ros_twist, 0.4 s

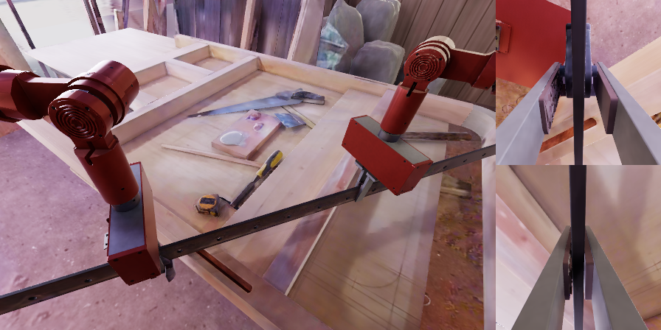R 473 -264 98, -1 2 -100, -94 -35 0, 5. L 311 167 106, 0 1 -100, 93 36 0, 25. Base. Camera 108 -2 532, 73 0 -68, 0 -100 0

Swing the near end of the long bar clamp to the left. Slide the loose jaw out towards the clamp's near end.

right_twist: {linear: {x: 0.019, y: 0.007, z: 0.002}, angular: {x: 0.00, y: 0.00, z: -0.03}}
right_gripper: {position: 0.000}
left_twist: {linear: {x: 0.019, y: 0.051, z: 0.004}, angular: {x: 0.00, y: 0.00, z: -0.03}}
left_gripper: {position: 0.000}
cmd_vel: {linear: {x: 0.000, y: 0.000}, angular: {z: 0.000}}
